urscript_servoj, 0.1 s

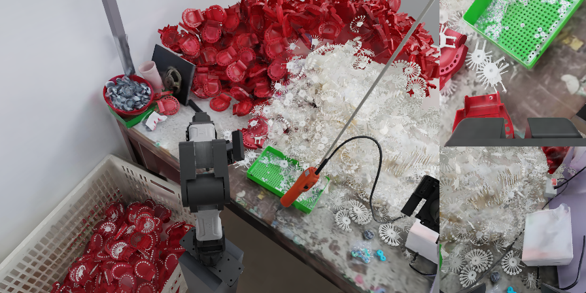R joints 1 74 71 -41 -1 -1, 340 -197 659, 72 2 -69, 3 -100 0, 74. L joints 44 86 51 -44 29 93, 238 365 487, 46 -24 -85, -74 -64 -21, 1. Camera -202 7 1302, 49 39 -78, 62 -78 0
servoj([0.0132, 1.2834, 1.2447, -0.7172, -0.0122, -0.0149]) # right
rq_move(0) # right
servoj([0.7601, 1.5046, 0.8871, -0.7607, 0.5125, 1.6257]) # left
rq_move(251) # left

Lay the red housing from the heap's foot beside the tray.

servoj([0.7667, 1.4900, 0.8724, -0.7592, 0.5218, 1.6277]) # left
rq_move(255) # left
